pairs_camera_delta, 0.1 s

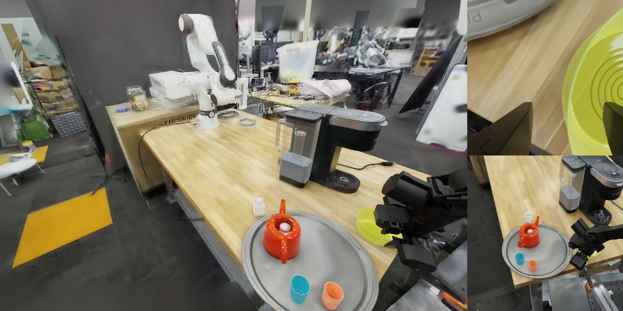R 430 233 523, -9 69 72, 31 -67 68, 35. Camera 528, -4 -87 -50

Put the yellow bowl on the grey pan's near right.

position x=-2 y=+10 z=+10 rotation rx=-0.1 ry=+0.1 rz=-0.5 grip=+1
